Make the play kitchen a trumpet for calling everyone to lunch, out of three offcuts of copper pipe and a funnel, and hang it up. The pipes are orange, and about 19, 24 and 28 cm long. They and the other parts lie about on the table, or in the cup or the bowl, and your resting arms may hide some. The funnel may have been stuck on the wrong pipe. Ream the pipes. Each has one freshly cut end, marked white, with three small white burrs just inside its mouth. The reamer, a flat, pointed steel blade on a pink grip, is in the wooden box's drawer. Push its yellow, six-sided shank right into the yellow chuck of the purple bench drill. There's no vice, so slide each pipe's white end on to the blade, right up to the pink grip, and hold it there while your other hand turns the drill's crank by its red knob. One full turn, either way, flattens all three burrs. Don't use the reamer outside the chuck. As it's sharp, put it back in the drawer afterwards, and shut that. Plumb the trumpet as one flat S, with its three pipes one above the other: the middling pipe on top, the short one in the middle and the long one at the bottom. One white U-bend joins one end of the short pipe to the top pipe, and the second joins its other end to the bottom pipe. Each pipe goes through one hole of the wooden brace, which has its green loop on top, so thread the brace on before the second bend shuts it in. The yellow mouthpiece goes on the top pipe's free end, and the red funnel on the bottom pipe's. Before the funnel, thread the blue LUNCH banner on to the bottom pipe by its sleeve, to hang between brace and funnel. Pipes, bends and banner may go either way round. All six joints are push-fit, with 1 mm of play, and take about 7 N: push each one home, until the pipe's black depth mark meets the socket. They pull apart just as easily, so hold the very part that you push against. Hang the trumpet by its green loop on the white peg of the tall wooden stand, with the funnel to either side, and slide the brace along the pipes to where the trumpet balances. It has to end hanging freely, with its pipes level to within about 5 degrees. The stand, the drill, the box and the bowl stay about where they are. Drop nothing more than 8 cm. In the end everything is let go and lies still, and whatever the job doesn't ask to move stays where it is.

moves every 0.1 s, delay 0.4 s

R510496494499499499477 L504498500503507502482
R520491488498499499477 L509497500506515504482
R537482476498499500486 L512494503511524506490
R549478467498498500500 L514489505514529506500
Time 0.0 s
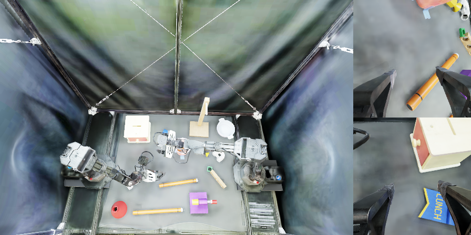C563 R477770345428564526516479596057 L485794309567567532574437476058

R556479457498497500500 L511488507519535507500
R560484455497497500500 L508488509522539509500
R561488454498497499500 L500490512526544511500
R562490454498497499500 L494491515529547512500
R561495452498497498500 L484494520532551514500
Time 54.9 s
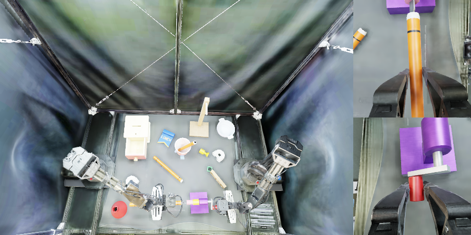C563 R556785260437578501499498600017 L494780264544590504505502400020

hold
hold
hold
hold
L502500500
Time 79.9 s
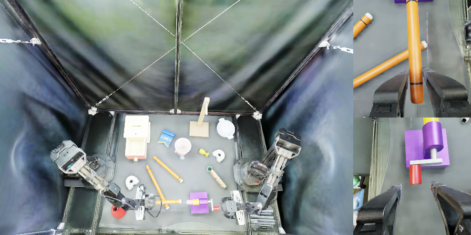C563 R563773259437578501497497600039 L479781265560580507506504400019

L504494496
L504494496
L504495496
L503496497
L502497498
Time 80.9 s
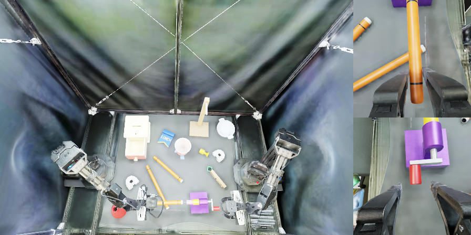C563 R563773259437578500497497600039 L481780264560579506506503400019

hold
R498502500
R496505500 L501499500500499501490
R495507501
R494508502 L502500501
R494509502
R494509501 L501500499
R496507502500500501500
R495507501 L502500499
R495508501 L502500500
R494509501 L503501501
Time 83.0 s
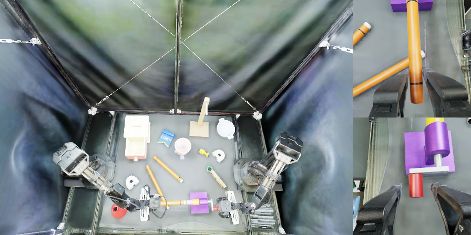C563 R558780259436577499497498600039 L485780264560580506506503400019

R500500500 L500500500
L500500500
hold
hold
R500500499500499500461
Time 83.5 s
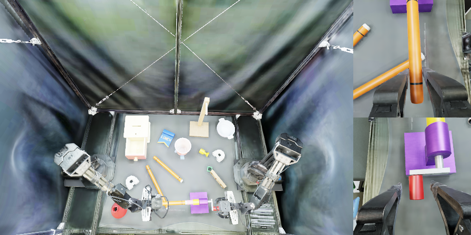C563 R557781259436577499497498600039 L486780264559580506506503400019

R500500500500500500461 L501499500
R500500499500500500475
R499499499500499500483
R499500500500500500483
R499499499500500500483
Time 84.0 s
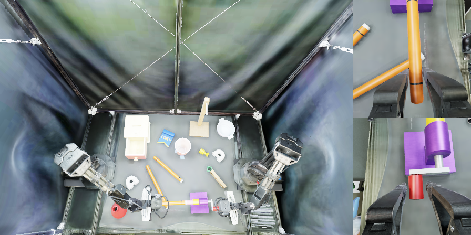C563 R557781259436577500497498600017 L486780264559580506507503400019

R499495499
R500491499
R499484501
R499478504
R499477510
R498478514
R498484518
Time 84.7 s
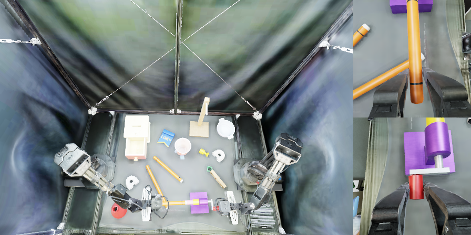C563 R557779259437577500496497600017 L486780263560580506506503400019

R497488521
R497494524
R498500525
R497506524
R497510522
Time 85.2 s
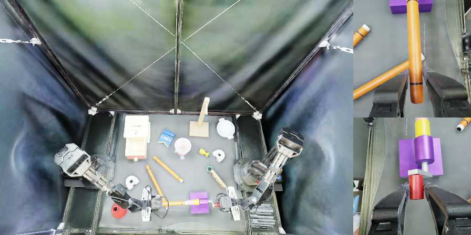C563 R557771265437577499496497600017 L486780263560580506506503400019

R497515519
R498520516
R498522510
R498523504
R499523498
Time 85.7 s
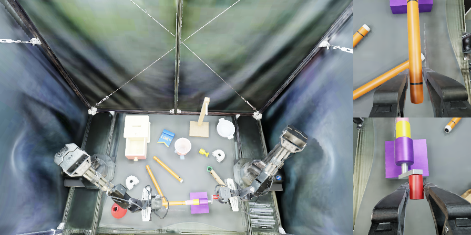C563 R557773274436577499496498600017 L486780264560580506506503400019

R499522493
R499518488
R499516484
R499512481
R500508479
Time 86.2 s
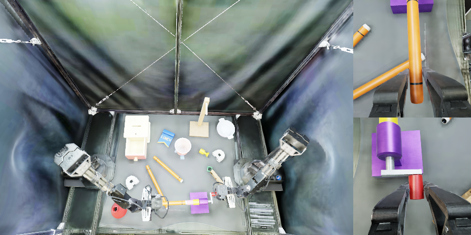C563 R557784276437577500497498600017 L486780264560580506507503400019

R499502478
R500498477
R500492478
R500488478
R500483480
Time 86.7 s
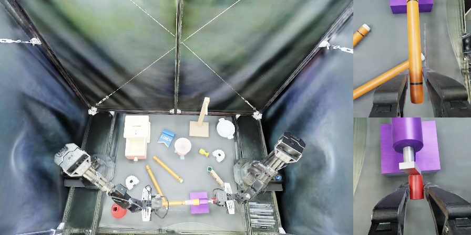C563 R557789268437577499497499600017 L486780264560580506507503400019

R499478482
R499475489
R499472492
R498476498
R498481501
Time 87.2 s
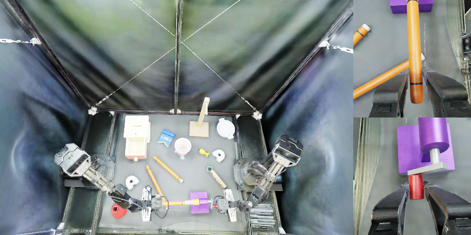C563 R557785261437578501497496600017 L486780264560580506506503400020

R498488501
R498492501
R498494500
R498495500
R498496500
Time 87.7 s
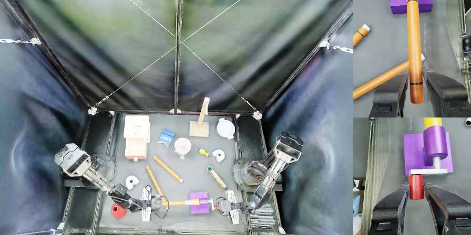C563 R558777259437578500496497600017 L486780264560580506506503400020

R498496500
R499497500
R499498500
R499498499
R499498499
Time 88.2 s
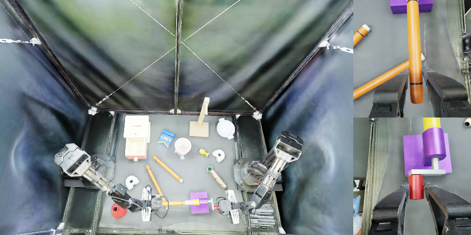C563 R558777260437578500496497600017 L486780264560580506506503400020

R498498499
R499498499
R499498499
hold
R499499499499500501529
R499499499499500501529
R499499499500500501524
R501501499500499500506
R502502499
R502502499
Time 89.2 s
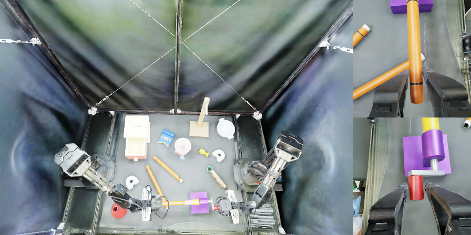C563 R557776260436577500497498600043 L486780264560580506506503400020

R502503500
R509492501 L489500500
R517483502 L478500500
R523476515500510492500 L465491498
R523473527500519485500 L456482495
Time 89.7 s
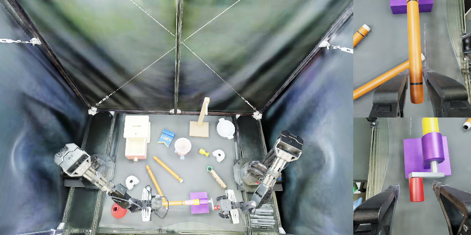C563 R557776260436576499497498600046 L486780264560580506506503400020

R515486548497530478500 L466470512500501501490
R509501562495536474500 L477463528500502502490
R504517569491539473500 L497467548
R503525567488539474500 L510472558499499502490
R503531559486537477500 L520478561
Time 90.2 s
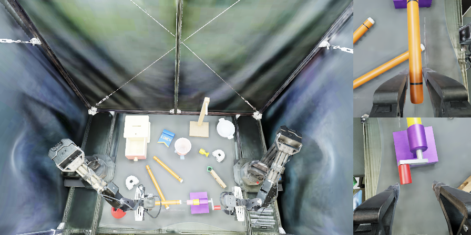C563 R565768269448585510514498599046 L475773264561579506505503400020

R503536553485534479500 L525478558497500501490
R503538538486528484500 L529480551496500500490
R502538526487524487500 L532482545496499500490
R503533511491513492500 L531489534497499500490
R503527503495506496500 L529495527
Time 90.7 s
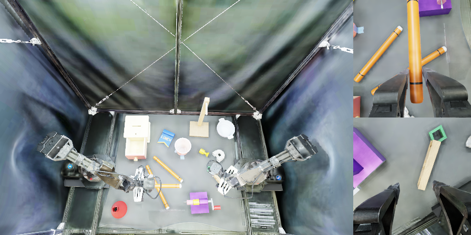C563 R565777298490599511565498576046 L480760289559581506502506400020

R503517498498501498500 L523503516497501501490
R504510498 L518507509
R504505498 L512507502
R505504498 L507504498
R505504499 L504502496
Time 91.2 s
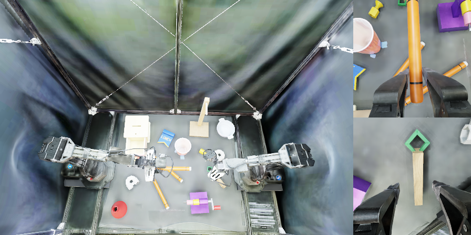C563 R565789305501600501579499561046 L493754307559581504502504400020

R505504499 L503502495
R503503498 L504502496
R502502499 L504502496
L503501497
L501501497
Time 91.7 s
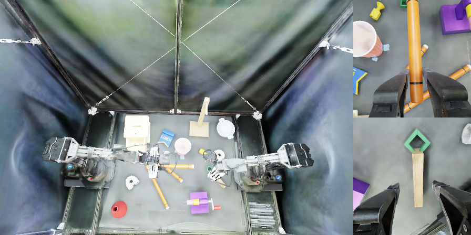C563 R565790305502600501579498561046 L494755308559581503502503400020

L500501497
L500501498
L500500498
hold
hold
